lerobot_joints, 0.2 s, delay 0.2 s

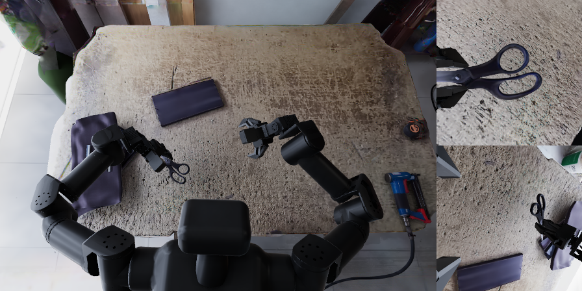R joints -47 -46 47 -114 1 28 77, 448 -88 235, 6 56 -83, 90 33 28, 107. L joints -45 61 -62 -93 -9 -23 -65, 410 221 92, -2 -42 -91, -68 67 -29, 27. Camera 20 -13 1244, 37 2 -93, 5 -100 0
{"right_j1.pos": -47.2, "right_j2.pos": -45.8, "right_j3.pos": 47.0, "right_j4.pos": -113.7, "right_j5.pos": 0.8, "right_j6.pos": 28.1, "right_j7.pos": 77.2, "right_grip.pos": 100, "left_j1.pos": -45.1, "left_j2.pos": 60.6, "left_j3.pos": -62.3, "left_j4.pos": -93.5, "left_j5.pos": -8.9, "left_j6.pos": -23.2, "left_j7.pos": -64.9, "left_grip.pos": 25}

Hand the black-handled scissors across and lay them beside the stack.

{"right_j1.pos": -47.1, "right_j2.pos": -45.9, "right_j3.pos": 46.9, "right_j4.pos": -113.7, "right_j5.pos": 0.8, "right_j6.pos": 28.0, "right_j7.pos": 77.2, "right_grip.pos": 99, "left_j1.pos": -52.5, "left_j2.pos": 55.5, "left_j3.pos": -65.9, "left_j4.pos": -77.9, "left_j5.pos": -21.9, "left_j6.pos": -58.9, "left_j7.pos": -71.7, "left_grip.pos": 7}
